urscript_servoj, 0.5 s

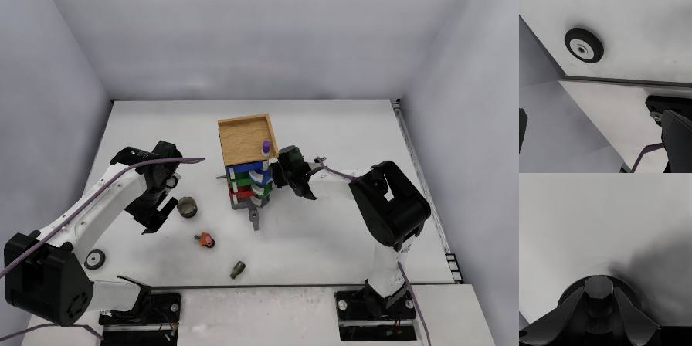R joints 33 110 57 6 15 105, 414 -55 34, 70 13 -70, -69 -14 -71, 16. L joints -20 80 64 -78 -27 7, 193 322 148, 10 45 -89, -44 -78 -44, 86. Camera -109 9 852, 53 -2 -85, -2 -100 1
servoj([0.5706, 1.9282, 1.0011, 0.1070, 0.2687, 1.8411]) # right
rq_move(210) # right
servoj([-0.3574, 1.4037, 1.1147, -1.3558, -0.4753, 0.1230]) # left
rq_move(19) # left

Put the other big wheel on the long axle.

servoj([0.5779, 1.9244, 0.9968, 0.1252, 0.2908, 1.8497]) # right
rq_move(255) # right
servoj([0.0827, 1.5033, 1.0746, -1.2617, -0.3147, 0.5939]) # left
